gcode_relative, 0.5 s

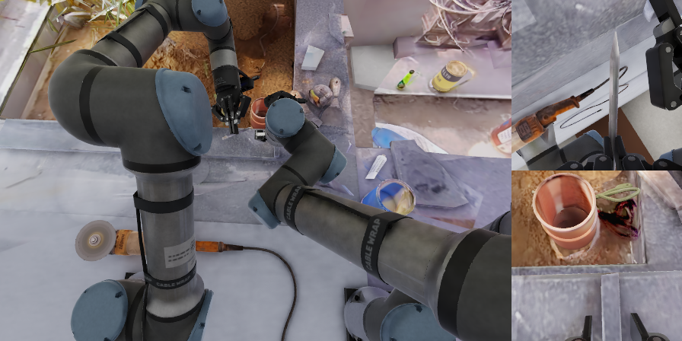R 487 -33 64, 34 0 -94, 2 -100 0, 36. L 461 93 154, -92 -20 -33, 1 -87 50, 6. Camera 101 -3 780, 36 4 -93, 7 -100 -2

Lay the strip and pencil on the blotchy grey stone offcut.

T1 G91 G1 X0.1 Y-0.7 Z-4.6 A0.0 B0.0 C0.0 S36.0
T2 G91 G1 X0.0 Y0.0 Z0.0 A0.0 B0.0 C0.0 S0.0
